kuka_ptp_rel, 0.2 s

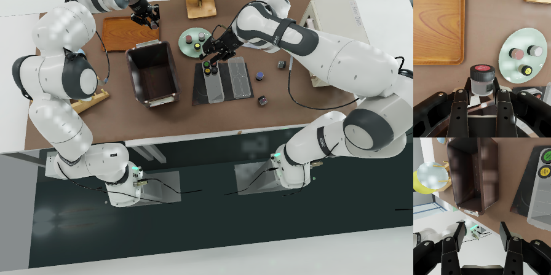R joints 27 -23 3 -139 52 126 -2, 357 -42 259, -6 70 -71, 5 -71 -71, 56. L joints -1 18 -22 -96 -10 119 -15, 630 178 167, 0 -28 -96, 3 -96 28, 33. Camera -209 7 1086, 28 -2 -96, -10 -99 -1

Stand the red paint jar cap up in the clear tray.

R: PTP_REL {A1 -0.02, A2 -0.06, A3 0.05, A4 -0.04, A5 -0.03, A6 -0.03, A7 0.07}
L: PTP_REL {A1 0.74, A2 -2.59, A3 -1.32, A4 -3.16, A5 -2.68, A6 1.18, A7 5.74}
L: GRIP(0.0)
